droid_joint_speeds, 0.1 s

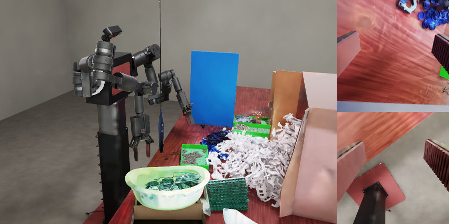R joints 8 25 -12 -121 87 74 110, 326 -388 83, 9 -13 -99, -49 -87 7, 67. L joints 58 105 -64 -114 3 105 -89, 438 133 79, 47 -28 -84, 40 -78 48, 83. Camera 935 -1676 848, -32 88 -34, 94 34 0

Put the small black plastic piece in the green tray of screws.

[0.74, 0.84, -0.37, 0.01, 0.12, -0.42, 0.10, 0.34, -0.60, -0.06, 0.38, 0.59, 0.09, 0.81, -0.73, 0.00]
